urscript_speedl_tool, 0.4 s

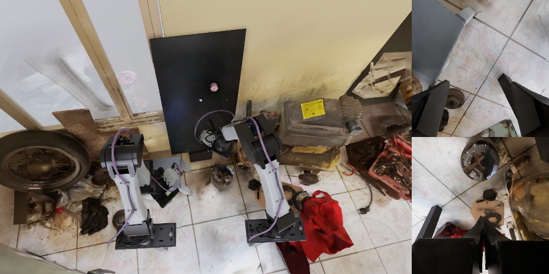R 98 1079 465, -12 99 8, 42 -2 91, 0. L -172 1104 299, 40 88 24, 61 -6 -79, 87. Camera 1413, 1 89 46, 100 -1 0

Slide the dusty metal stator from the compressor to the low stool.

speedl(in_tool([-0.029, 0.024, 0.141, -0.12, -0.13, -0.24]), a=5) # right
rq_move(255) # right
speedl(in_tool([-0.071, 0.049, 0.107, -0.17, 0.16, 0.23]), a=5) # left
rq_move(0) # left
